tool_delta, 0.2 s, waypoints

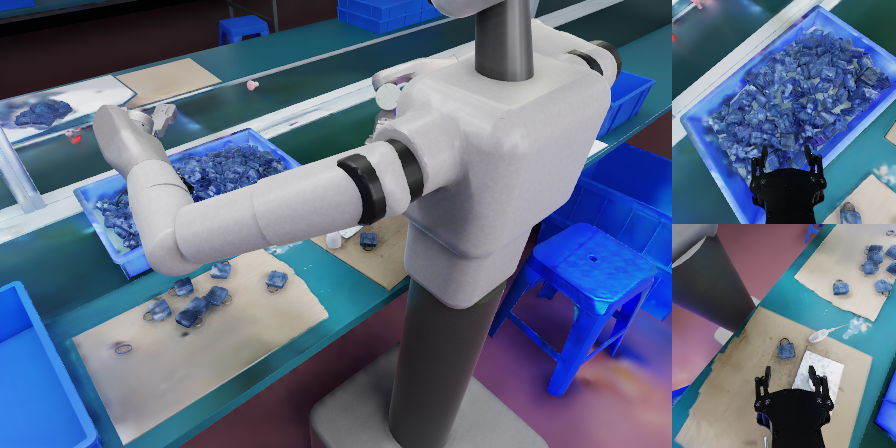R 87 663 831, -16 83 -54, -96 -1 27, 70. L -400 633 856, -8 86 51, 100 9 -1, 69. Camera 742, 0 65 76, 100 0 0

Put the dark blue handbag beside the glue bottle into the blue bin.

R499496508503500495501 L500500500500500500501
